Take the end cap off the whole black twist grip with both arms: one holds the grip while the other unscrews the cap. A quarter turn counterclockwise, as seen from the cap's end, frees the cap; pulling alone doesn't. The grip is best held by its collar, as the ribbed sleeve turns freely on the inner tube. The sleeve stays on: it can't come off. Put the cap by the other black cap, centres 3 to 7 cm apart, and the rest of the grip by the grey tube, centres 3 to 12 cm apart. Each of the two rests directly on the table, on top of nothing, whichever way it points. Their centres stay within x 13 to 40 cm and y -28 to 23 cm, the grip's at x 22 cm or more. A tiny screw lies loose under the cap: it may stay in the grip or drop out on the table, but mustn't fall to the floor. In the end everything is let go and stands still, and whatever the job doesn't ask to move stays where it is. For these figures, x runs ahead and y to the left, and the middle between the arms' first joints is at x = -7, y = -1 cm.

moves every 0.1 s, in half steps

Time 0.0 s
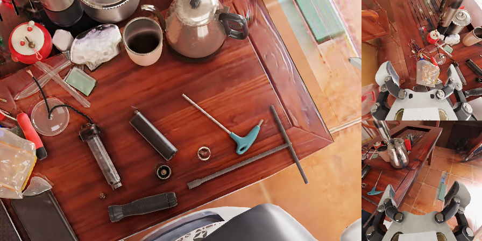C578 R590753347432528568571499571127e610774240 L403742298494557582600499508126e421751182

R474500491494498499491 L525504498497508503492
R447500481489494500491 L551510494494518504492
R431498474487490501487e535480474 L565514491493522506488e483474473
R430500472485490500491e550472471 L564518489493522506492e479466469
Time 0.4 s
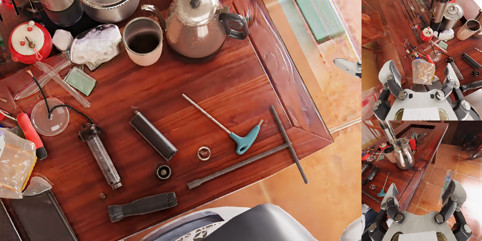C578 R580752343430532563568506573113e613772238 L413744297502559581600502496114e419749180

R428504469484490497495 L564522484491522507495
R454502480490494498500 L542516490494514504500
R454498480490494498492e538474493 L542514490494514504492
R441498474485492500492e549466497 L555520485491520505492e483470479
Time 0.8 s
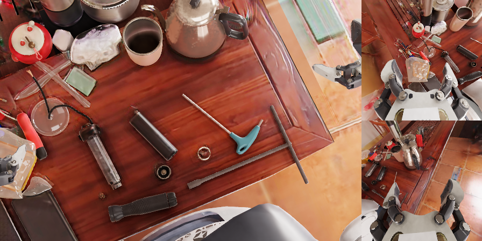C578 R569752339427538557565512575105e619768236 L423747295509563577599505484107e418746177

R429500467484488497495 L563522481491524505495e479464478
R454500480490494498500 L539518486494514504500
R453498477489492500491 L539518484494514504493
R442496473485492500491e539470521 L550522480493520506493
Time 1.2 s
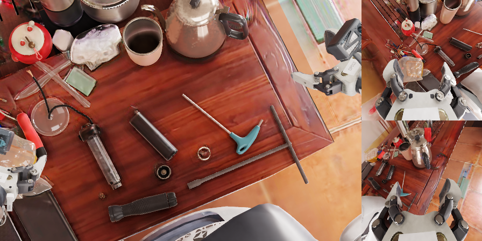C578 R558752334425544549561520576097e624765239 L433750292517567572595507471100e415741174

R430492470485490500495e546464529 L558526477493522506495e487474485
R456500476490492498500 L539518484495514502500e485474489
R456500476489492500492 L537520481492516503492
R442496473485492500492 L544524478493520506492
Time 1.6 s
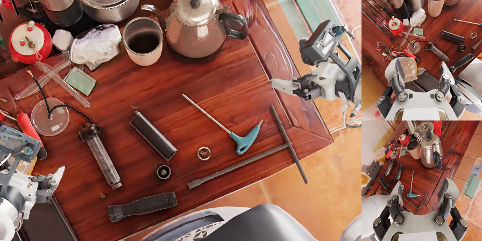C578 R548751329422548541558528577089e630759244 L442754288523570567591509459092e413737172

R430492465483488499495e531466555 L552526475493522506495
R456494476489492500500e527468538 L536518483495514502500
R458498477487492499492 L534520482494514504492e490482498
R443496471480490500492 L541524476493520506492e487478499
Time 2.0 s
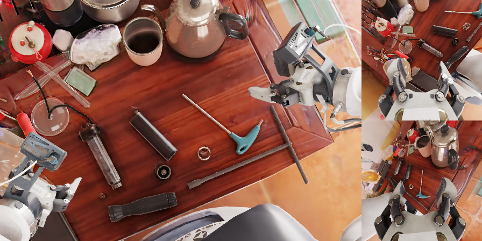C578 R537750323420552530553537576082e635754253 L450759284529574561585509448085e412735172

R434494467483488499495 L547528472491524505495
R459496480490492498500 L530518482495514502500
R458496477487492499491 L530518482496514505493
R445496472480490500491 L536524477493520506493
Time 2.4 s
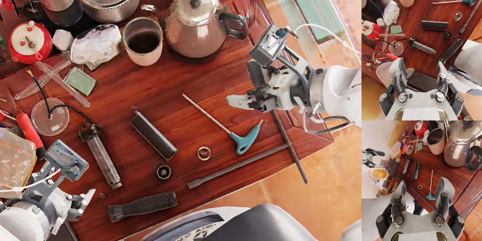C578 R526750317419555518548546575074e635749265 L457763279534577553577509437078e410734173

R438496467478488499495 L543528471491524505495
R437498468476488500491 L539530471492526508491
R436498468476486500492 L540532469492528508492
R449498476480488500495 L533524475491522505495e487488514
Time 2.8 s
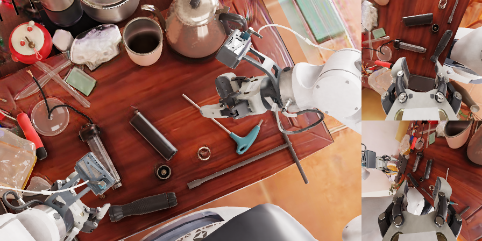C578 R514750310418557501542559569063e630747279 L465770273539582542564508424068e409733175

R455498478480488500491 L525522478491520505492e486486518
R459502480480488500491 L520522478493520506492
R462502481482490501495 L517522481494518504495
R472502488487494501500 L512516488497514503500
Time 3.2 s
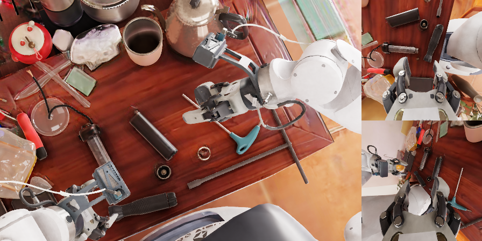C578 R506751306418556488537568564055e621751285 L470774269542585532553506415060e407732178

R478504490487494501500 L508514491497512503500
R480506491487494501500 L508512491497512503500e489488515
R483504493489494500500e491492516 L506510492497510503500e487484514
R487504494491496500500e498488514 L501510492497508503500
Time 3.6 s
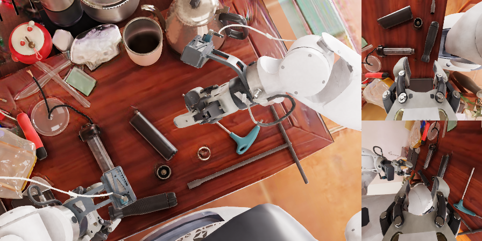C578 R502751304419555479534573559055e617752288 L471776267542586527546505411060e406731180

R489506500494498499500 L503508493497508503500
R491504496494496499500 L502508494497508503500
R490502493491496500500 L506506496497508501500
R489502495493496501500 L504506495497506501500e492486509
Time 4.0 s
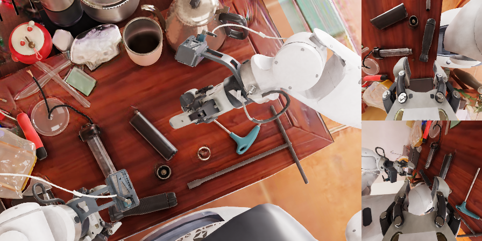C578 R500753303419553475533576556055e616751289 L472778265543588523541504409060e406732182

R494502498e499492508 L503504497e491484507
Re504490506
hold
hold
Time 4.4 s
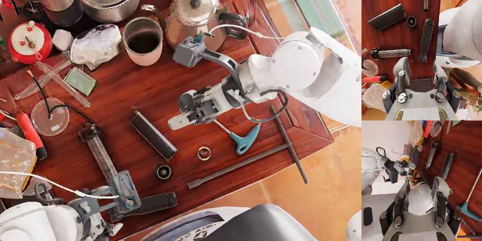C578 R500753303419553474532577555055e616751290 L472778265543588522540504408060e405731184

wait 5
L496510498495510507493
L495522496492520514493
L501536498489524515489
L503548497487524516493e498508560
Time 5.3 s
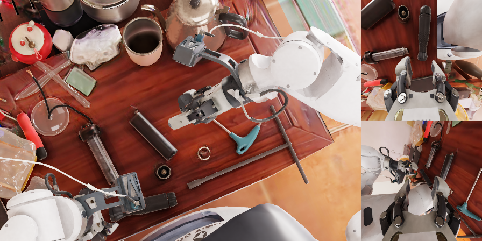C578 R500753303419553474532577556055e616751290 L471784264535593511528501404049e406734190

L504556500492514509500e495498537
L500562500498506504500
L502548494
L506532492
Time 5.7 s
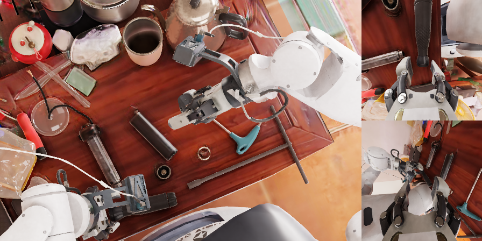C578 R500753303419553474532577556055e616751290 L471794264533594508524500403047e406735193

L506514496498502499468e492490508
L504506495498502499468e492486509
L498500499500500500481
L498500499500500500484
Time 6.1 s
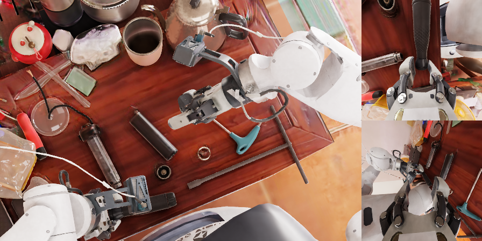C578 R500753303419553474532577556055e616751290 L471795264533594507523499403032e405734194

L500500500500500500484
L500500500500500500484
L499486502
L500472504
L500450524506498487490
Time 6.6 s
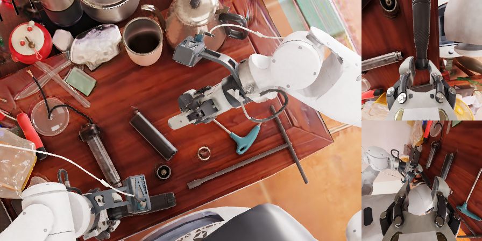C578 R500753303419553474532577556055e616751290 L472792264535593507523498403032e404732194

L500436541509496475490e480458500
L492448560510494472490e485468504
L490464568512494472490
L493480545505496483490
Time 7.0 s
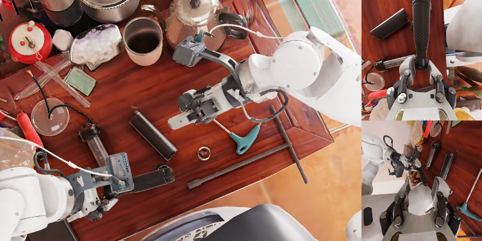C578 R500753303419553474532577556055e616751290 L471783275552584514526500403032e403728195

L495484548505496483490
L499484558509496475490
L494486554507496479490
L498488540505496483490e502502516
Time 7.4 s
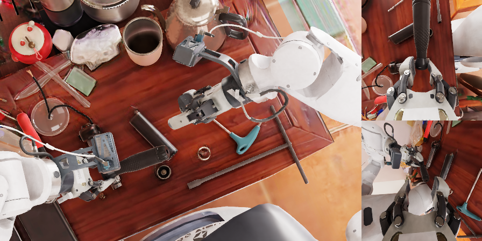C578 R500753303419553474532577556055e616751290 L471780285563575519528500404032e404731198

L502486536505496483490e498496514
L498490530504498486490
L499492523503498488490
L500490520502498490490
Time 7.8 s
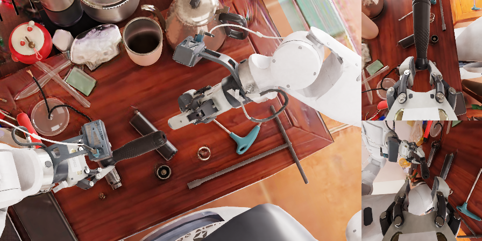C578 R500753303419553474532577556055e616751290 L470778290570569522530500405032e404731200

L500492515502500494490e496490509
L502486516505500489490e494488508
L500482520505498485490
L497490512501498492490
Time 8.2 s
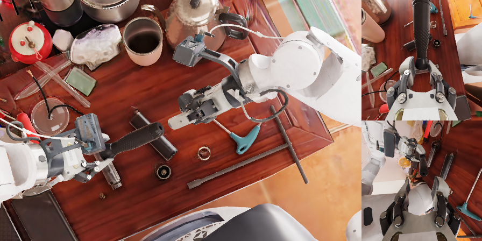C578 R500753303419553474532577556055e616751290 L470776293574563524531500405032e404731201

L499496506
L504496502
L504496502
L502496501
L502496501
L502496501
L502496501
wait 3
R484516497499502502500
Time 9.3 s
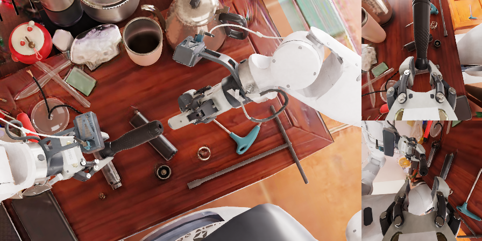C578 R499753303419553474532577556055e615751290 L470775294575562524531500405032e404731202

R468534493498502504500
R461538483497500503495
R462530481497498501495
R477516488
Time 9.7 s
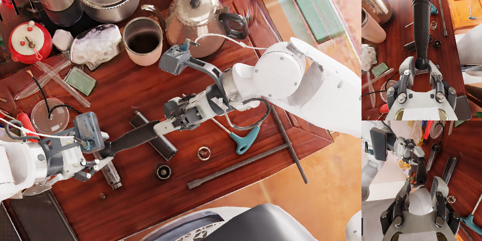C578 R493759301418551474531578555051e612755289 L470775294575562524531500405032e404731202

R487508494500500500495
R488506497502500501495
R492504494500500500467
R496502498500500500469
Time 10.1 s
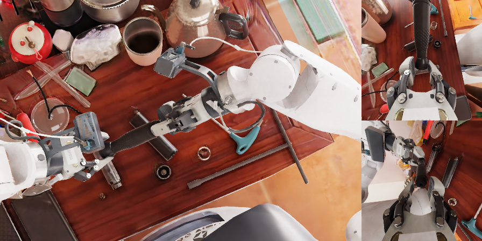C578 R491760301418551474531578555032e611755289 L470775294575562524531500405032e404731202

R498500499500500500482
R498500499500500500487
R498500499500500500487
R498500499500500500487
R498500499523486508490
R500500500546472515490
